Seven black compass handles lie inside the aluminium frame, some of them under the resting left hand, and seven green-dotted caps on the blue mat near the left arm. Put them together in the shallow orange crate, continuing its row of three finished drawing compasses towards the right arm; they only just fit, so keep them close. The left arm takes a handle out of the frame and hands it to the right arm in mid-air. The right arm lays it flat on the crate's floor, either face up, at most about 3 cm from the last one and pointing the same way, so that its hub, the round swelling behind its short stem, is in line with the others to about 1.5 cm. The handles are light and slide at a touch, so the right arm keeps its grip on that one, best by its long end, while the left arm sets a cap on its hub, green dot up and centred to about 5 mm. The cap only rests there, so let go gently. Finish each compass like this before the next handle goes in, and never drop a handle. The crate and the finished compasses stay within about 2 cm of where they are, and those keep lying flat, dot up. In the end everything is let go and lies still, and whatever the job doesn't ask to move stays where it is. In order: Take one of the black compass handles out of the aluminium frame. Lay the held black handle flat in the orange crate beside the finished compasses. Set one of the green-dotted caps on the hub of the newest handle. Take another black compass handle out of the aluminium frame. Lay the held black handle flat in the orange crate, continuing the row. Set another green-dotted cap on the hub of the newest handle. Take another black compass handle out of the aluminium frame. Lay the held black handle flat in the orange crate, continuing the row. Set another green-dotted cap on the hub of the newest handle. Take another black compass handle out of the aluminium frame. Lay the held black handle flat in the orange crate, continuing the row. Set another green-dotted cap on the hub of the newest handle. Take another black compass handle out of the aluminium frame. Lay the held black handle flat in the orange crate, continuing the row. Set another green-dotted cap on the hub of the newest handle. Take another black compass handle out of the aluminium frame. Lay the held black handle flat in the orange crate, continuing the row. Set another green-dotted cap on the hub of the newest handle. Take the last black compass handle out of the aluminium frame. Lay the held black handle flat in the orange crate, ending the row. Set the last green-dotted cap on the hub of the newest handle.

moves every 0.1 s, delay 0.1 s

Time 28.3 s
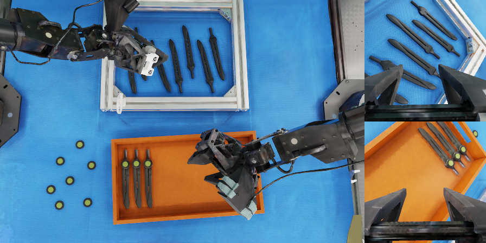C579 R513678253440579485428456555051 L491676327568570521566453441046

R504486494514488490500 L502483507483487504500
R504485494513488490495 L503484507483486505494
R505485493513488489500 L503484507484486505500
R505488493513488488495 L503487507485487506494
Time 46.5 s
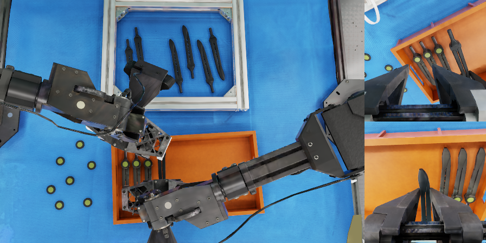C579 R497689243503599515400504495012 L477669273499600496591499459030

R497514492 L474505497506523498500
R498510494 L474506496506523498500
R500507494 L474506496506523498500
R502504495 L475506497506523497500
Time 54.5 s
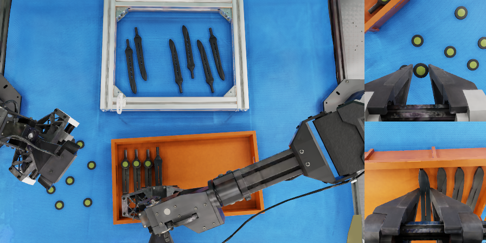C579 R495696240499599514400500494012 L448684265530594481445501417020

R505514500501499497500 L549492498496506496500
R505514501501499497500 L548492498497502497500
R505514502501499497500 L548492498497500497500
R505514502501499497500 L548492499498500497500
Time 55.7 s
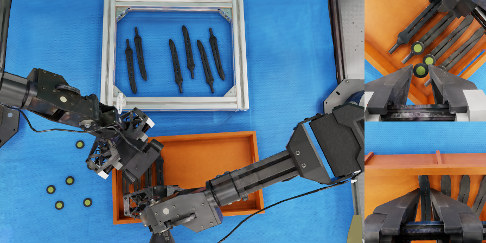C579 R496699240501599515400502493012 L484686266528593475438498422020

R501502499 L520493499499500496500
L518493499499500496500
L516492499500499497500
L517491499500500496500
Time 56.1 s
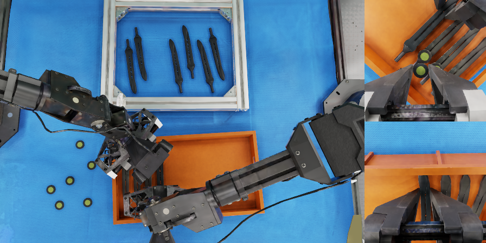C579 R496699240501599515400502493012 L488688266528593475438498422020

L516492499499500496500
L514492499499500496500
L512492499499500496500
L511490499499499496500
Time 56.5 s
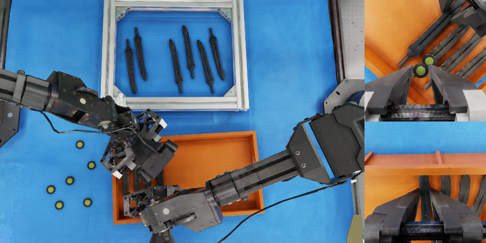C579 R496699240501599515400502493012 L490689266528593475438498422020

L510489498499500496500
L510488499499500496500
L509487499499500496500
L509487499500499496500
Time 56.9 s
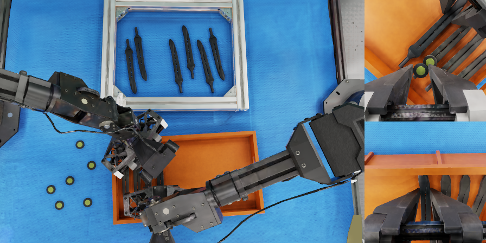C579 R496699240501599515400502493012 L490690266528593475438498422020

L509487499500500496500
L507489499499500497500
L505490498
L503493499
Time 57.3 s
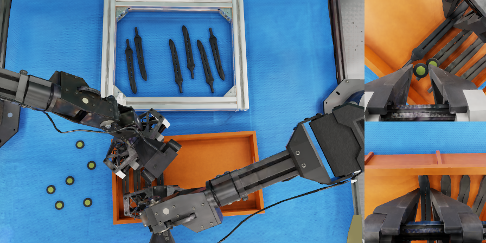C579 R496699240501599515400502493012 L492688266530592475438498422020

L502496500
L501497500
hold
hold
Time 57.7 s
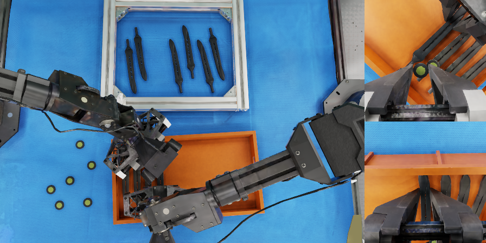C579 R496699240501599515400502493012 L492687265531592474438499422020

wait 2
L505503497
L510506493
R500500500 L510512492
L507519491
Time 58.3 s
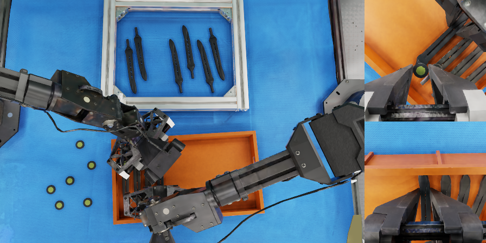C579 R496699240501599515400502493012 L495686265532591475438500422020

L503519492
L500518493
L499514495
L497512495
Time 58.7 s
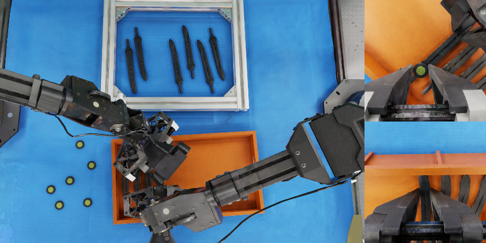C579 R496699240501599515400502493012 L497690264532591475439500421020

L497509496
L496509496
L496508496
L496508496
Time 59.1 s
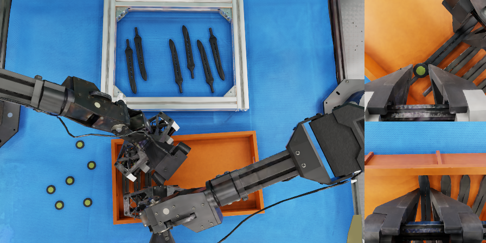C579 R496699240501599515400502493012 L497690264533591474439500421020

L496508496
L496506496
L497504498
L498502499
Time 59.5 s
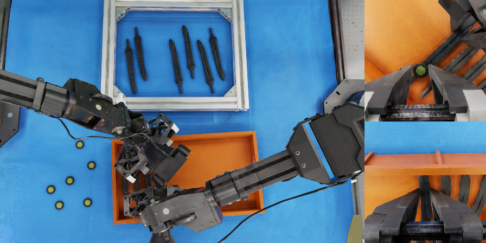C579 R496699240501599515400502493012 L497692263531591474438499422020

L498502500501500500514
L498501500501500500509
hold
hold
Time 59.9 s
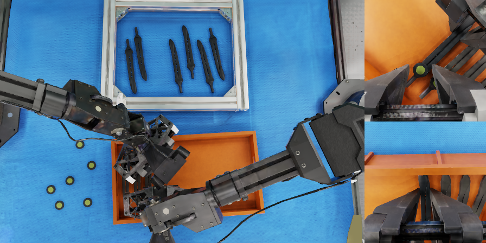C579 R496699240501599515400502493012 L496692263531592475438500422029

L499492500
L500483500
R500500500500500500514 L501468500
R500500500500500500511 L504455500500499498500
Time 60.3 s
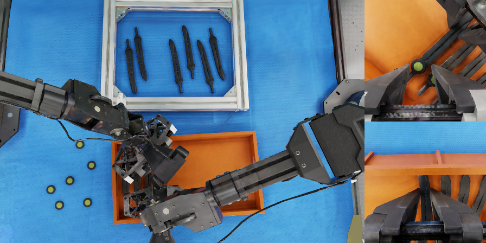C579 R496699240501599515400502493015 L495690264529593475438498421029

R500501500500500500506 L506454501
R498498500 L504457507501494498500
R496497500 L502461511501489499500
R495494500 L501470518502484500500
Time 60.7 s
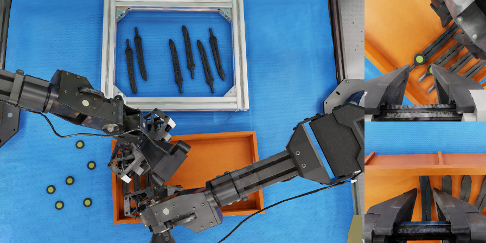C579 R496699240502599515400503493022 L494678265529593478445498417029

R494491501 L500481522503481501500
R495489500 L499487525504479502494
R496486499 L497490526504479502494
R496480500 L496492528503479503496
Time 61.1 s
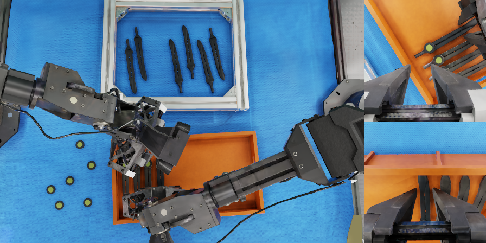C579 R496699240503599515400504493022 L492675271529595487464498407025

R496475500 L496493529502478503500
R498464507 L495494529502478504500
R501454512499500503500 L494494529502478504500
R505446517498501504500 L496493526502481503500
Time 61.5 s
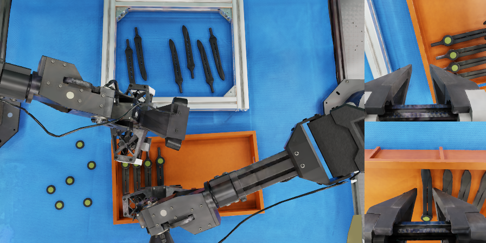C579 R497693242504599516400505492022 L489675281524597498495499400023

R512449520499501504500 L498493523502484502500
R517452521499501503500 L499492520501486501500
R523457518500501503517 L500492521500484501500
R529462516500501503517 L500491523500482502500
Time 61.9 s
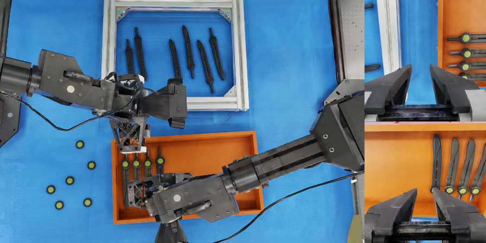C579 R503680248503599515400504493029 L486676287518598502514500401023

R523472511500501502510 L502491520501486501500
R526480507 L501492521500485501500
R533487503 L499493524500481502500
R537488501 L498494528499478503500
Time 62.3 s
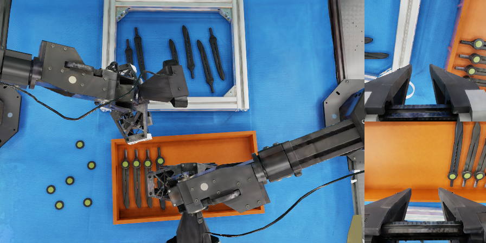C579 R513675252504599516400505494038 L484675293514599505534500406023

R538490498 L498495529499477504500
R530492498 L497496528498477504500
R522493498500501502500 L497496528498477504500
R512493499 L496497528498477504500
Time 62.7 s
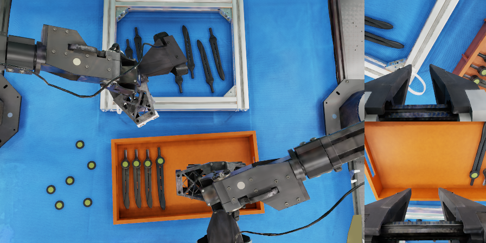C579 R524674251503599516400504494038 L481674301506600505559500419023

R506494499 L496497528497477503500
R502494499 L496497528497477503500
R501494499 L496498528496477503500
R501494499 L496497528496477503500
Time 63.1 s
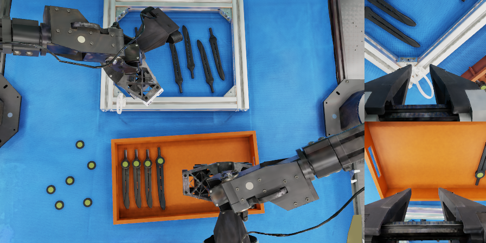C579 R525674251503599516400504494038 L478674309500600501579500438023

R500493499 L496497528496477503500
R500495499 L496497528496477502500
R500497499 L496497528496477502500
L496498528496477501500
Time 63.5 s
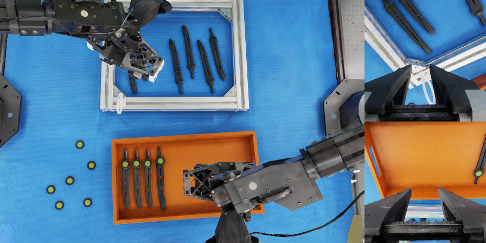C579 R525673251502599516400502495038 L475674316498600496591501459023

L495499528495477501500
L495506528495477501500
L495512528495477501500
L496518524496479500500
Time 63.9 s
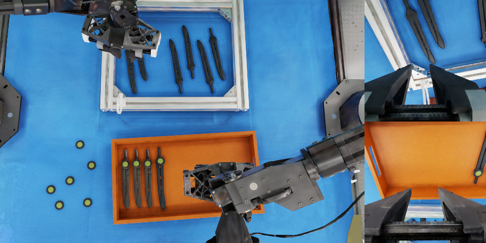C579 R525673251501599516400502495038 L472677325497599487599501489023

L497519520497483500500
L497518515497486500500
L496516511497489500500
L497514509498492500500
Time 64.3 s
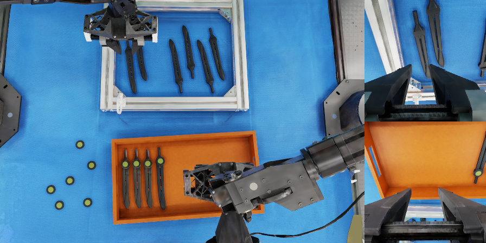C579 R525673251501599516400502495038 L471683329501599483600500507023

L497512507499494501500
L497511505499495501500
L497510505499495501500
L496510506499495501500
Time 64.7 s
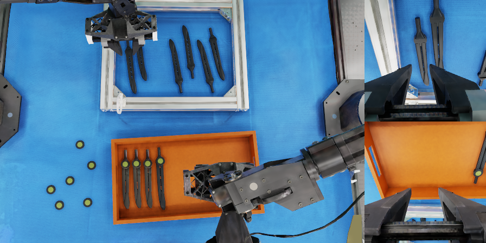C579 R525673251501599516400502495038 L471687330502598482599500512023

L497510505500495500500
L497507504500496500500
L497504505
L497503504
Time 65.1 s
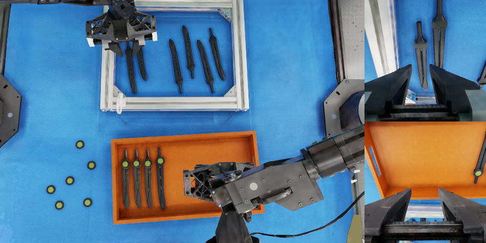C579 R525673251501599516400502495038 L471689330503598482599500515023

L497502504
L497501504
L497501504
L498501503
L499501502
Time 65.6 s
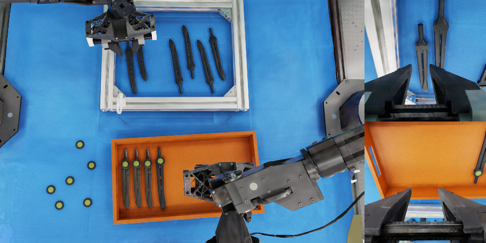C579 R525673251501599516400502495038 L470689331503598482599500516023

hold
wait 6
L500499506503500501490
L498500513506500501490
L499502519510499501494
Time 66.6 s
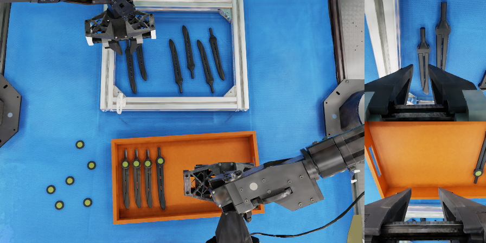C579 R525673251501599516400502495038 L469690332501599484599501517014

L500504523511499501500
L500508519509500501500
L500512514507500501500
L501513508504500500500
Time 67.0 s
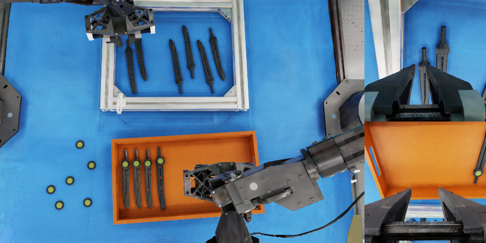C579 R525673251501599516400502495038 L469692338500600494598501518013

L501514503
L500511501
L500509501
L499505500
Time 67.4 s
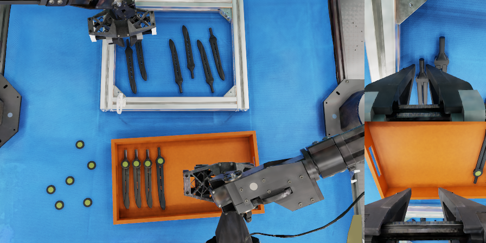C579 R525673251501599516400502495038 L469696340500600497598500518013

L499503500
L500502500
L499503500
L500502500
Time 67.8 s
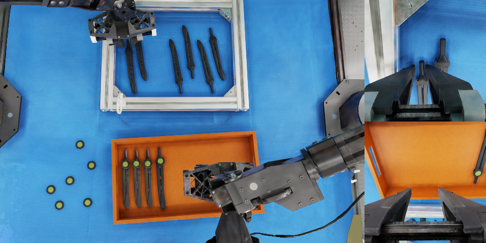C579 R525673251501599516400502495038 L469697340500600497598500518013

L500502500
L499503500
L499503500
L499503500500500500487
L500502500500500500487
L500502500
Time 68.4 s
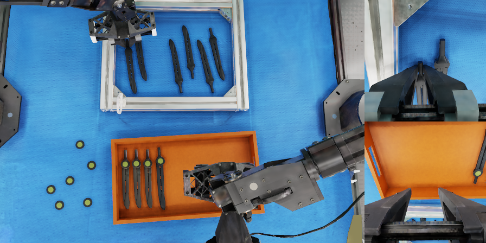C579 R525673251501599516400502495038 L469697340500600497598500518005

L499502500
L499502500
L500494500
L499487499
L500473499
L503458501
L505451503502501497496
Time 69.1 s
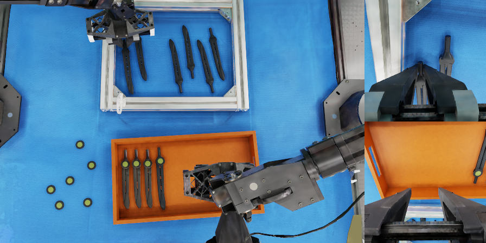C579 R525673251501599516400502495038 L468694339498600495598503518005

L505449503502500497496
L505449502502500498496
L505461502
L508473495502503497496
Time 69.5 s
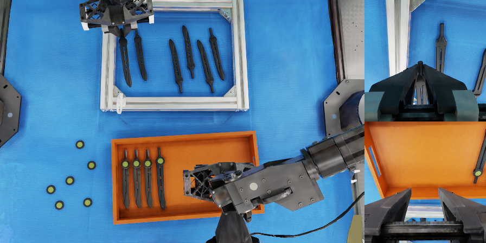C579 R525673251501599516400502495038 L468679339497600495598503519005

L512481488502506497496
L518484478502508497496
L523487468501509497496
L525489463501506497496
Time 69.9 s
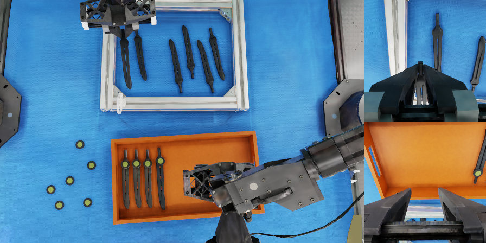C579 R525673251501599516400502495038 L471676333498600496599503513005

L526490462501503497496
L526492462501502498496
L525494462
R499500501 L524496462
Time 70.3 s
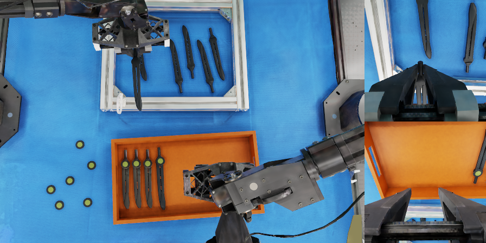C579 R525673251501599516400502495038 L478675322499600496599502512005

R497500502 L524496462
R486499504 L524496461
R477498508 L524496461
R468500513 L524496461
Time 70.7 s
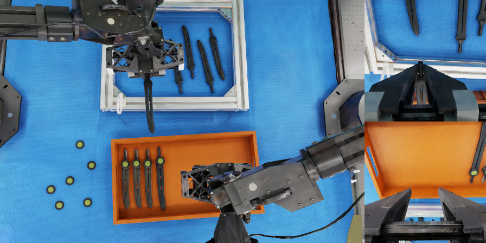C579 R521671251500599515400501494038 L486675308499600497599502512005

R463501516 L524496461
R463502516 L523496461
R467502514 L522495463
R478503510 L516495473
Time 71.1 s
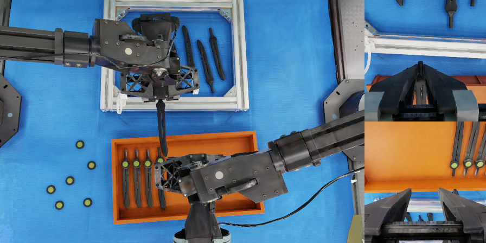C579 R509670255500599515400501494038 L493675296499600497599502512005

R485503508 L515495477
R487503506 L514495479
R490504506 L512495481
R493510505 L509495485
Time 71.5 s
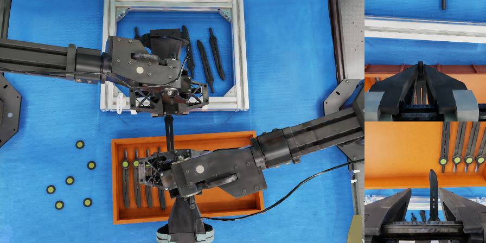C579 R504669256500599515400501494038 L497675290499600497599502512005

R496514505 L506495490
R497514504 L505495494
R499513504 L504495495
R501515504 L504495495
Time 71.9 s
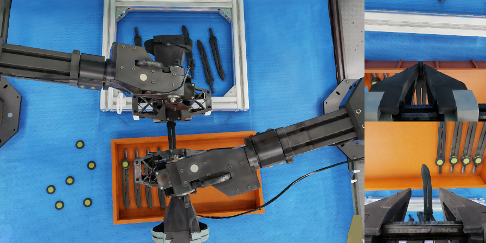C579 R503671256500599515400500494038 L498675289499600497599502512005

R501516505 L504494495
R502517505 L503494495
R502514505 L503495496
R502513505 L501496498
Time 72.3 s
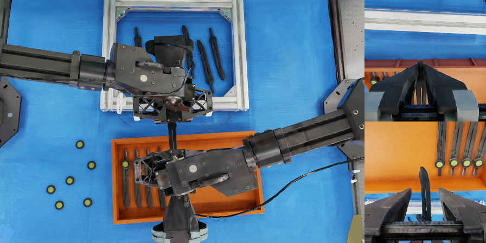C579 R503674256499599515400500494038 L498674288499600497599501511005

R502512505 L501497499
R502511505 L500498500
R502509505 L501498500
R502508505
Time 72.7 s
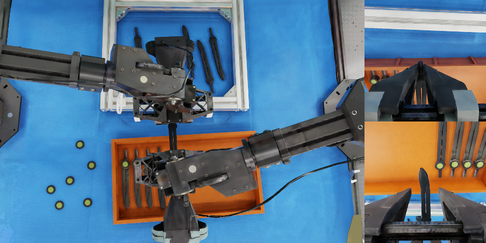C579 R503675256499599515400500494038 L498674287499600497599501511005

R502508505
R502508505
R501506504
R501504502
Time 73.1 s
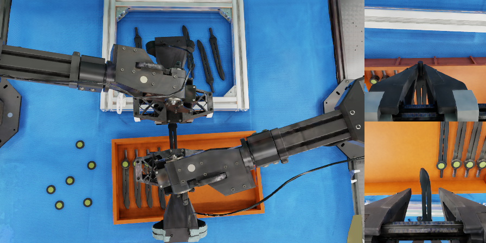C579 R503676257501599515400502494038 L498674287499600497599501511005

R501502501
hold
hold
hold
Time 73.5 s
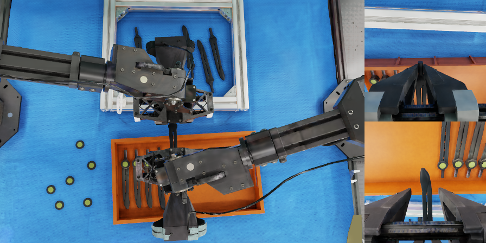C579 R504677258501599515400502495038 L499674287500600497599501511005

hold
R500500500500500500462
R499499500500500500462
R500500500500500500476
R500500500500500500489
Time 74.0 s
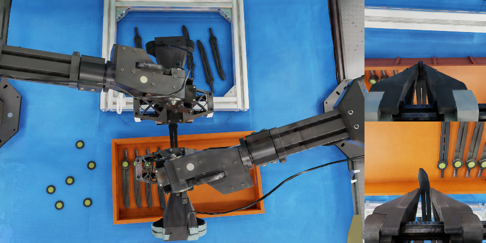C579 R503677258501599515400502494012 L499674287500600497599500511005

R500500500500500500489
R500500500500500500489
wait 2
L500498500500500500527
L499497501500501500527
R499504499 L499495500500501500520
R500509500 L500493501
